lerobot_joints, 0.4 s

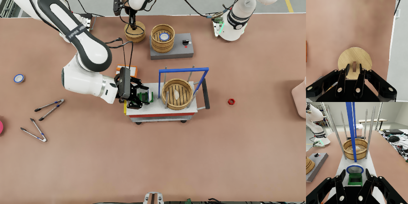R joints 8 28 29 -107 67 144 -113, 530 -13 212, -4 81 -59, 100 4 -1, 74. L joints -60 37 -35 -106 29 133 -21, -12 -114 90, -1 0 -100, -100 -3 1, 40. Camera 829 27 933, -35 -2 -94, 0 100 -2
{"right_j1.pos": 8.4, "right_j2.pos": 28.5, "right_j3.pos": 29.2, "right_j4.pos": -106.8, "right_j5.pos": 66.5, "right_j6.pos": 144.2, "right_j7.pos": -112.9, "right_grip.pos": 82, "left_j1.pos": -59.8, "left_j2.pos": 37.3, "left_j3.pos": -34.7, "left_j4.pos": -105.8, "left_j5.pos": 28.9, "left_j6.pos": 133.3, "left_j7.pos": -20.9, "left_grip.pos": 44}

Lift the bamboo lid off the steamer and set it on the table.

{"right_j1.pos": 8.4, "right_j2.pos": 28.5, "right_j3.pos": 29.2, "right_j4.pos": -106.9, "right_j5.pos": 66.5, "right_j6.pos": 144.2, "right_j7.pos": -112.9, "right_grip.pos": 83, "left_j1.pos": -59.6, "left_j2.pos": 37.0, "left_j3.pos": -34.8, "left_j4.pos": -105.8, "left_j5.pos": 28.7, "left_j6.pos": 133.2, "left_j7.pos": -20.4, "left_grip.pos": 0}
